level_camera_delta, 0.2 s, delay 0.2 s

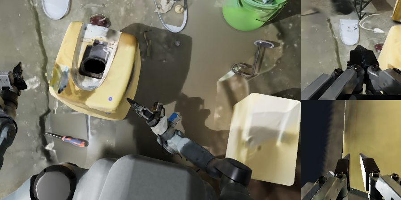R -88 1167 251, -70 -47 54, -38 88 28, 15. L -483 1009 353, -3 42 91, 100 0 3, 0. Camera 1443, 0 98 21, 100 0 0

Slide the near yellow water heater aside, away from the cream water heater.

R491500497500499499499 L500500500500500500500
